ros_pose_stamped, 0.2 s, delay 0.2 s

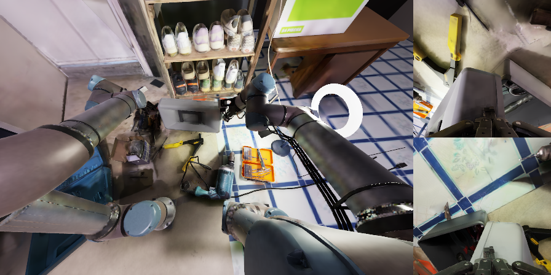R 509 -73 221, 22 36 -91, -90 43 -6, 0. L 539 322 213, 11 -65 -75, 87 43 -25, 0. Camera 77 -3 770, 47 5 -88, 5 -100 -3
right_pose: {position: {x: 0.5086, y: -0.0729, z: 0.2215}, orientation: {x: -0.528, y: 0.821, z: 0.091, w: 0.195}}
right_gripper: {position: 0.0000}
left_pose: {position: {x: 0.5386, y: 0.3223, z: 0.2129}, orientation: {x: 0.457, y: 0.816, z: -0.275, w: 0.221}}
left_gripper: {position: 0.0000}

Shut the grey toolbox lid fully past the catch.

right_pose: {position: {x: 0.5408, y: -0.0739, z: 0.2200}, orientation: {x: -0.528, y: 0.821, z: 0.094, w: 0.196}}
right_gripper: {position: 0.0004}
left_pose: {position: {x: 0.5717, y: 0.3174, z: 0.2115}, orientation: {x: 0.457, y: 0.816, z: -0.276, w: 0.221}}
